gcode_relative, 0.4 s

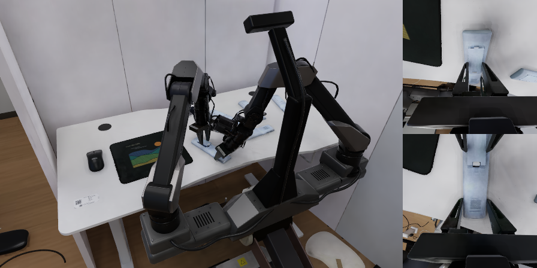R 240 36 13, 46 18 -87, 36 -93 -1, 49. L 324 70 37, -10 -4 -99, 37 -93 0, 27. Camera -472 418 694, 75 -31 -59, -39 -92 0

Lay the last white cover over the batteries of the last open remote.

T1 G91 G1 X0.0 Y0.0 Z0.0 A0.0 B0.0 C0.0 S36.1
T2 G91 G1 X1.7 Y0.2 Z-3.5 A-0.1 B-0.2 C0.0 S21.5
